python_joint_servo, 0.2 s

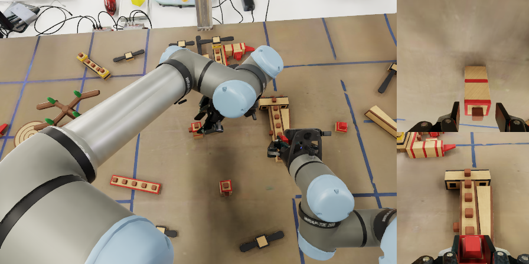R joints 91 -69 150 -216 -90 1, 468 -231 72, 71 0 -71, 0 -100 -1, 31. L joints -122 -132 -73 -89 116 44, 530 21 74, -8 55 -83, -99 -15 0, 45. Camera 181 -18 786, 41 5 -91, -2 -100 -7
right.servo_j([1.583, -1.211, 2.620, -3.775, -1.573, 0.016])
right.gripper.move(0.031)
left.servo_j([-2.128, -2.299, -1.278, -1.549, 2.017, 0.774])
left.gripper.move(0.045)

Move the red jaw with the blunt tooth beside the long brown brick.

right.gripper.move(0.000)
left.servo_j([-2.117, -2.297, -1.327, -1.498, 2.023, 0.788])
